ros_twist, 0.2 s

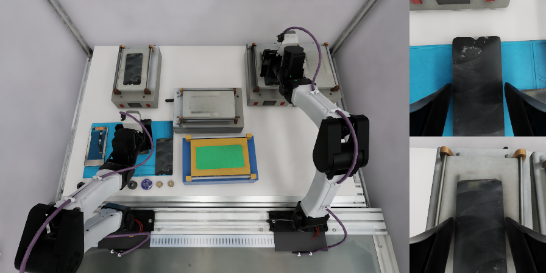R 584 -242 121, 89 4 -46, 5 -100 1, 68. L 314 277 43, 83 3 -55, 1 -100 -4, 68. Camera 20 24 844, 34 0 -94, 0 -100 0

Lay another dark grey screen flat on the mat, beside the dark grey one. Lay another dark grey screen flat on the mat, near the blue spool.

right_twist: {linear: {x: -0.002, y: 0.002, z: 0.005}, angular: {x: 0.02, y: 0.01, z: -0.01}}
right_gripper: {position: 0.057}
left_twist: {linear: {x: 0.004, y: 0.001, z: -0.031}, angular: {x: 0.00, y: 0.04, z: 0.02}}
left_gripper: {position: 0.062}
